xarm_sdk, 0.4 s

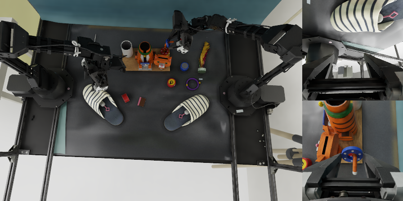R 219 -103 117, -5 66 -75, 100 4 -3, 43. L -10 249 135, -31 48 -82, -85 -52 1, 60. Camera -269 -23 943, 23 0 -97, 4 -100 1
right.set_servo_cartesian([218.6, -103.3, 116.6, -177.6, -41.8, 90.7])
right.set_gripper_position(560)
left.set_servo_cartesian([-10.4, 249.2, 134.8, 179.3, 34.8, -58.9])
left.set_gripper_position(790)

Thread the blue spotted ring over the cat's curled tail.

right.set_servo_cartesian([224.6, -93.8, 112.5, -180.0, -29.5, 92.2])
right.set_gripper_position(406)
left.set_servo_cartesian([-10.3, 249.1, 134.9, 179.3, 34.8, -58.9])
left.set_gripper_position(804)
